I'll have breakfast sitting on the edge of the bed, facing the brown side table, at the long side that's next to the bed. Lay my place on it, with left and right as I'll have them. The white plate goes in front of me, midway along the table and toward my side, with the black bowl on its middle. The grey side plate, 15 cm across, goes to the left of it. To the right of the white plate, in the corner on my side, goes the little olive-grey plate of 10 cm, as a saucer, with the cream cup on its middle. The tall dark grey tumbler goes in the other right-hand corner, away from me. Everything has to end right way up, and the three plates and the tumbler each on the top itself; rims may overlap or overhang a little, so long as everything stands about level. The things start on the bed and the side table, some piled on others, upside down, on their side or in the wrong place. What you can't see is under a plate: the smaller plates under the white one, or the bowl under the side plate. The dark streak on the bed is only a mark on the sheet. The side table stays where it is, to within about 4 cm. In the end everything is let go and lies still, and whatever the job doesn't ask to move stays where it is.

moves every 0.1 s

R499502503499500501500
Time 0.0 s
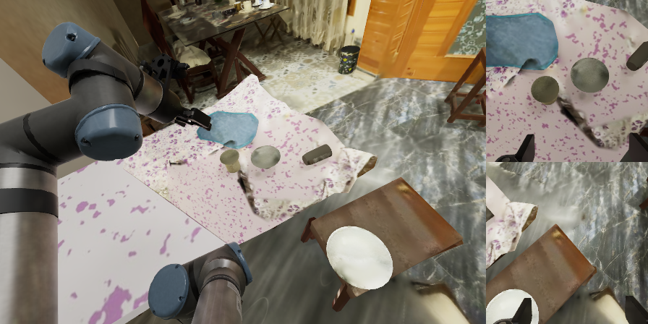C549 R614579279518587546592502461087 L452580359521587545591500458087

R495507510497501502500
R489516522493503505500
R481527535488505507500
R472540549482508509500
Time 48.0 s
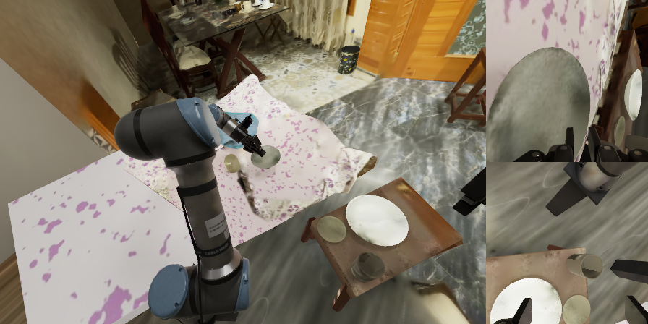C549 R593607290469591474411463475087 L489668405567559456550420467018

L414498558500486501500
L437499540500490501500
L460500524500494501500
L478500513500497500500
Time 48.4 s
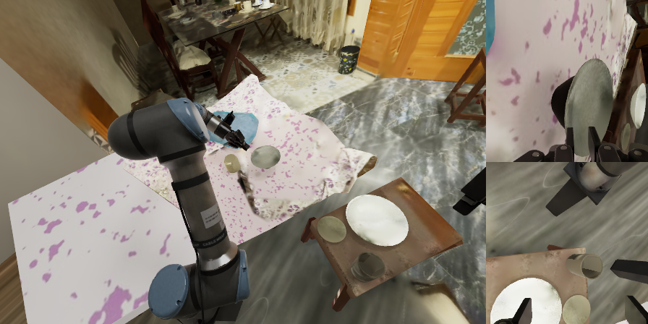C549 R593607290469591474411463475087 L473668416570560462553420472018

L489501506
L495501503
L498502501
hold
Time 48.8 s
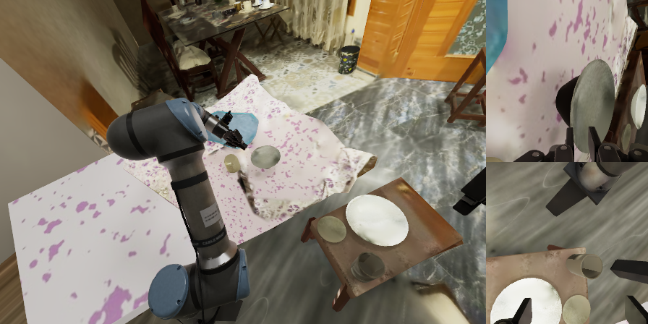C549 R593607290469591474411463475087 L471668417571560463553420472018

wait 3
L502503500
L503504499
L506507498
L510509496
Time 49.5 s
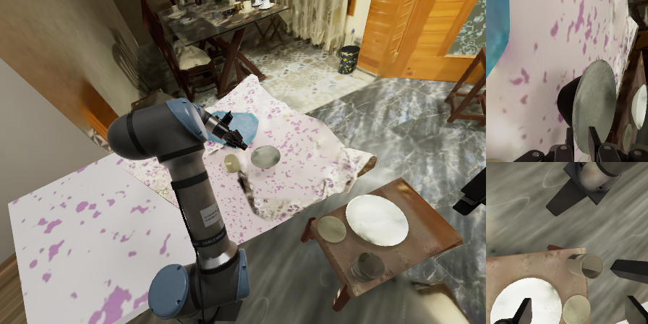C549 R593607290469591474411463475087 L471669417571560463553420472018

L513512494
L514513493
L514514493
L515514493
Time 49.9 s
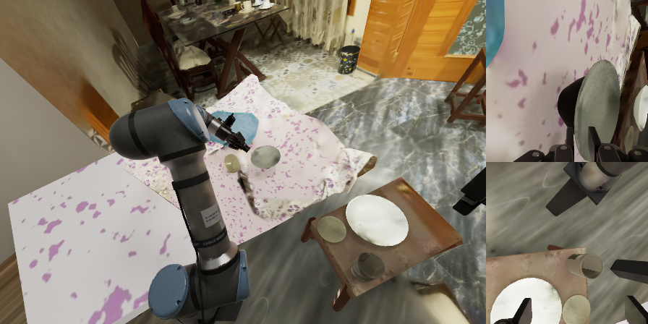C549 R593607290469591474411463475087 L474672416571560463553420472018

L515514493
L515513493
L514513493
L514513493
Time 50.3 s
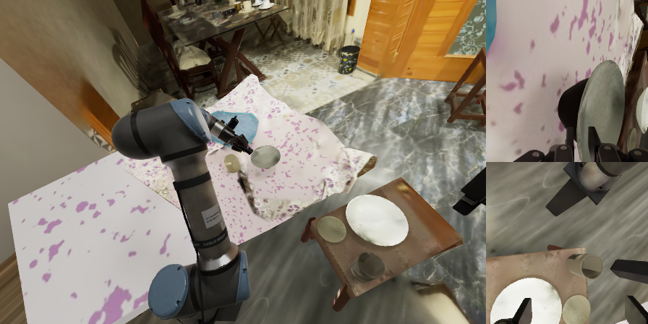C549 R593607290469591474411463475087 L477675414571560463553420472018

L512511494
L510509495
L507506496
L505504497
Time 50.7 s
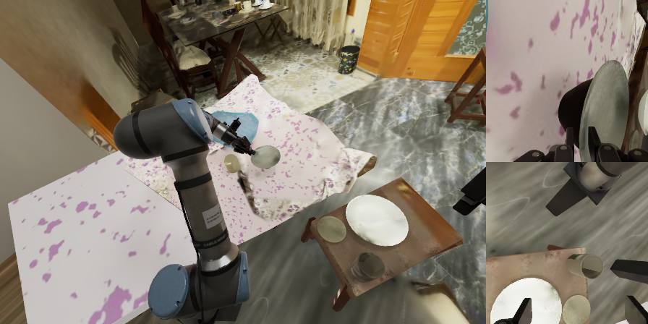C549 R593607290469591474411463475087 L479677413571560463553420472018

L503502498500500499482
L502501499500500499482
L502500499500500499482
hold
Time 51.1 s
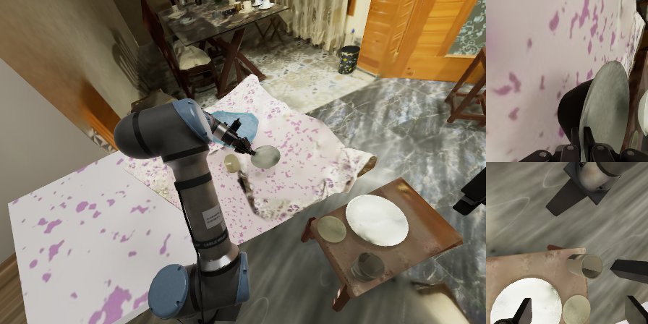C549 R593607290469591474411463475087 L480677413571560463553420472008

L501500499500500500492
L501500499500500500492
L501498499500500500492
L501495499
L502490498
L503485498
L503481498
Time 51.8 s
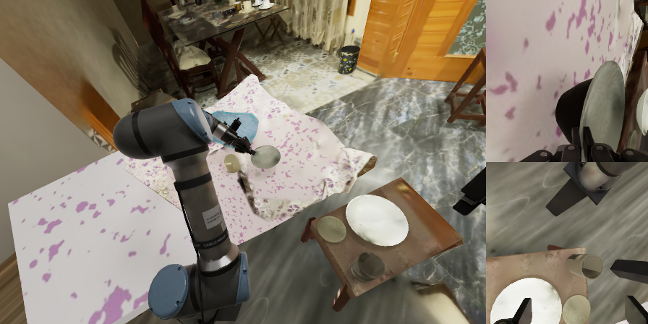C549 R593607290469591474411463475087 L480676412571559463553420472007

L504479498
L503478499
L503477500
L502476500
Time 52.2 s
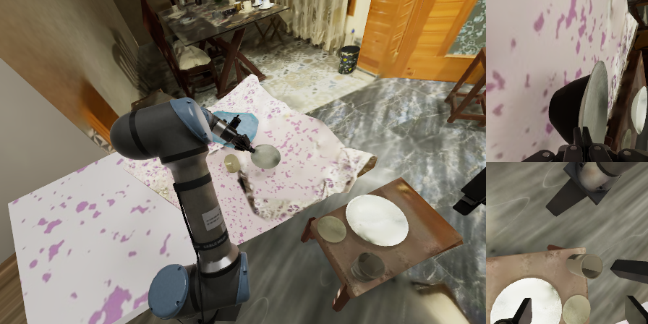C549 R593607290469591474411463475087 L481671412571559463553420472003

L502476500
L502479500
L501482500
L501487500
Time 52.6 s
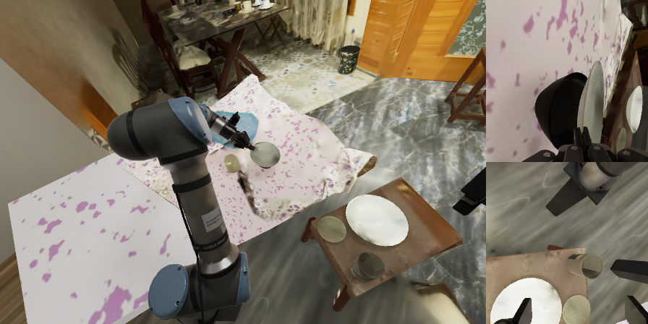C549 R593607290469591474411463475087 L481667412571559463553420472003

L501491500
L501494500
L501495501
L501496501
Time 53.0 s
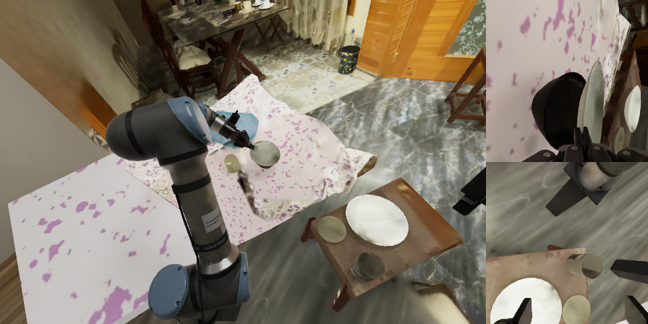C549 R593607290469591474411463475087 L481665412571559463553420472003

L501498501
hold
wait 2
L509501501
L534503503500504501497
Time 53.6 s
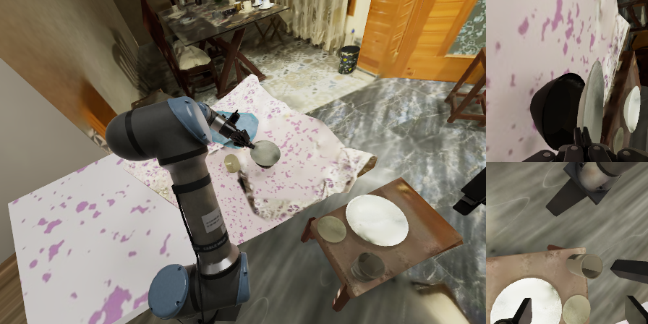C549 R593607290469591474411463475087 L482665412571560463553420472003

L573506504500508501497
L619510500500513502497
L606509498500511502497
L642512487500515502497
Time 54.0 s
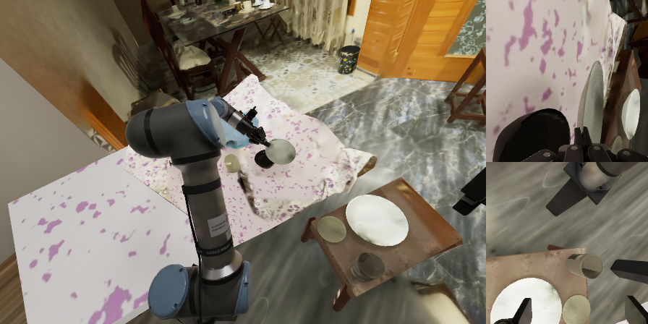C549 R593607290469591474411463475087 L503666413567561458551420468003

L610510486500511501497
L648512469500515501497
L615510473500512500497
L654512449500516500497
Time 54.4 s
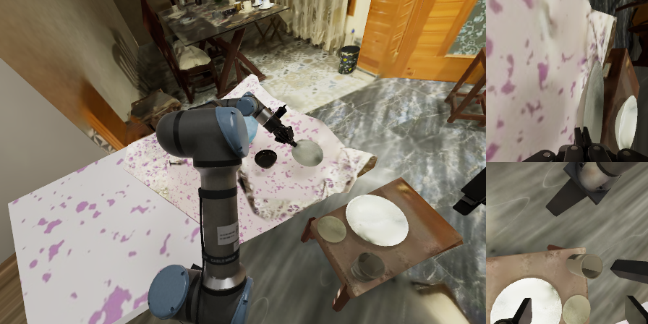C549 R593607290469591474411463475087 L534668407562561451548421462003

L620510457500512500497
L654513429500516500497
L618511441500512500497
L645512413500515500497
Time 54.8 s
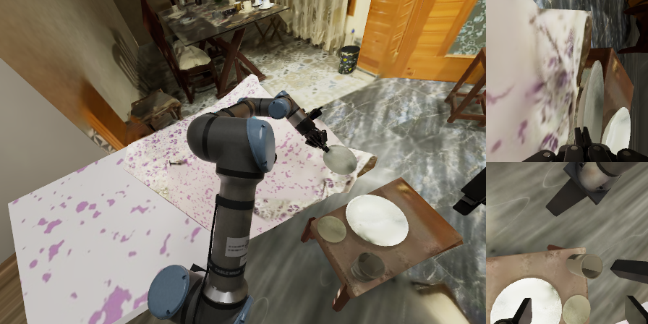C549 R593607290469591474411463475087 L567670394555561444543421456003

L610510429500512500497
L627511404499514500497
L595509424499511500497
L603510407499512499497
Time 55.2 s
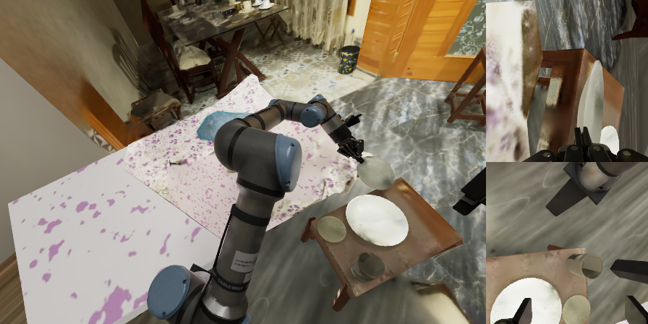C549 R593607290469591474411463475087 L595672374549561438538421452003

L575508428499509499497
L575508422499509499497
L560507433499508500497
L544506450499506500497
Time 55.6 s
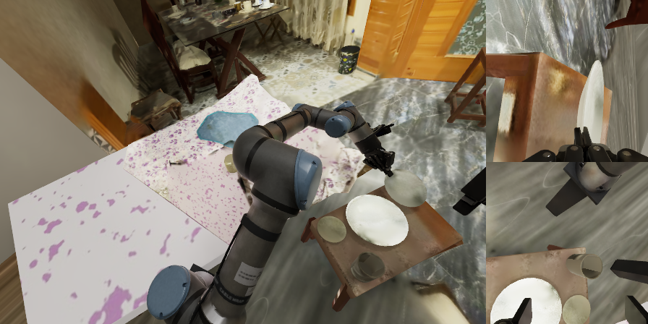C549 R593607290469591474411463475087 L613673356545560434534420450003

L528505467499504500497
L515504482
L507504491
L503503496
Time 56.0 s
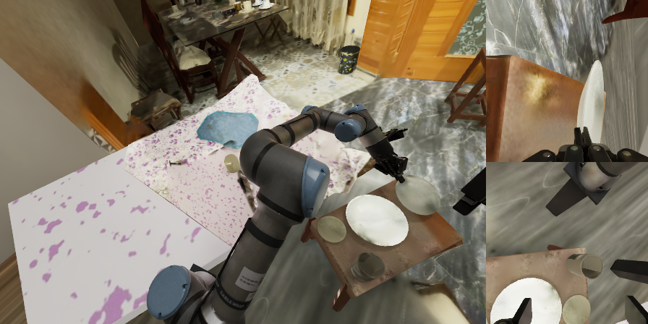C549 R593607290469591474411463475087 L618674349543560433532420449003

L501503498
L500503499
L500503499
L500503499
L500503500
L500503500
L500502500
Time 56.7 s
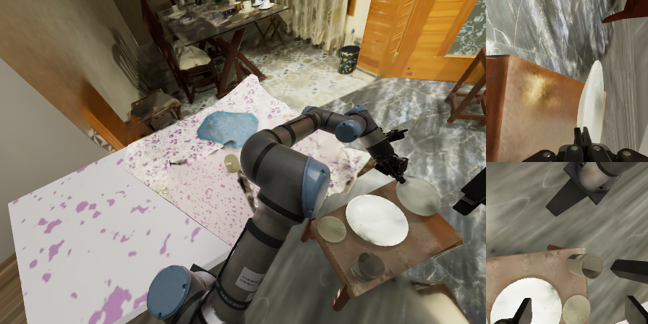C549 R593607290469591474411463475087 L618674349543560432532420450003

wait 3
L500503500
L500505500
L500510500
L500515500
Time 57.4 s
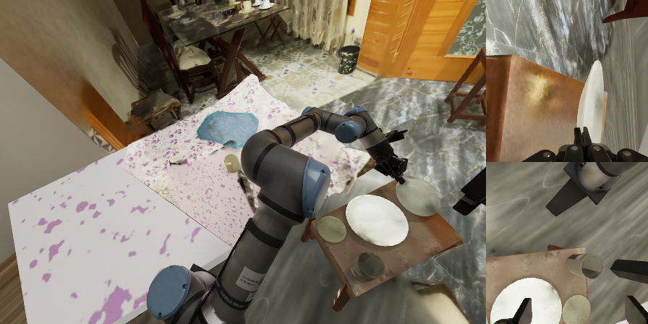C549 R593607290469591474411463475087 L618676349543560432533420450003

L499519500
L499522500
L499523499
L499523499
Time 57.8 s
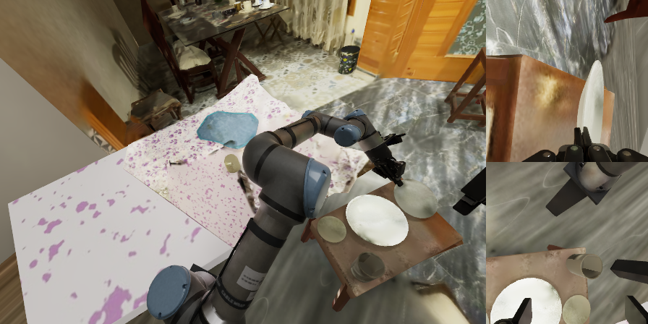C549 R593607290469591474411463475087 L618680349543560432532420450003

L500521498
L501519497
L501516497
L501514496
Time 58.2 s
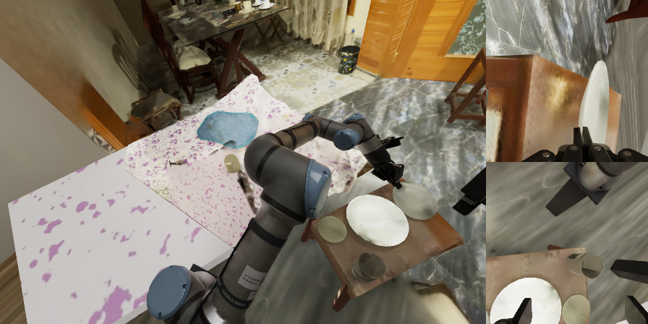C549 R593607290469591474411463475087 L619684349543560432532420450004

L501510496
L500507497
L499505498500500501514
L499504498500500501513
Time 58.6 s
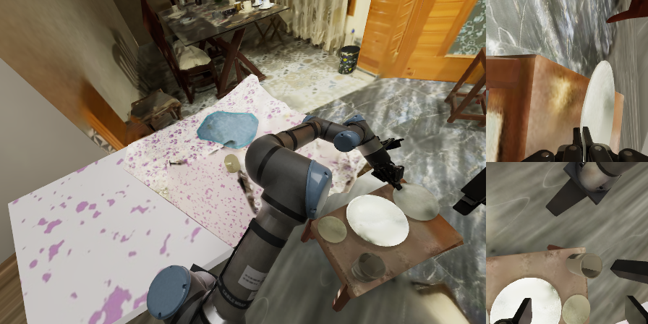C549 R593607290469591474411463475087 L619685348543560432532420450005

L499503499500500501513
L499503499500500500513
L498501501500500500505
L497500503
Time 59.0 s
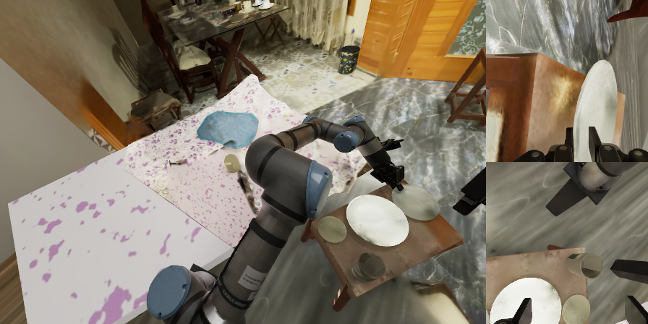C549 R593607290469591474411463475087 L619686348543560432533420450018

L495499506
L493497509
L493497510
L493495511
